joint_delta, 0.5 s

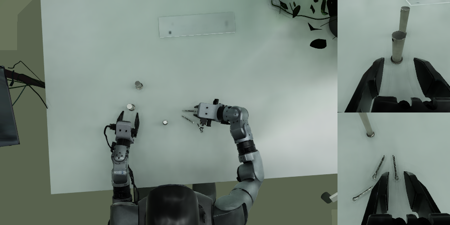R joints -39 -34 19 20 0 9 70, 295 -92 33, 13 71 -69, 98 -18 0, 22. L joints 3 10 3 -24 -4 31 -12, 288 153 36, 89 -16 -43, -18 -98 0, 47. Camera 235 13 1113, 5 0 -100, -3 -100 0

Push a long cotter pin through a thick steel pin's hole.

R493521506581487434485499 L432497501599507468503499
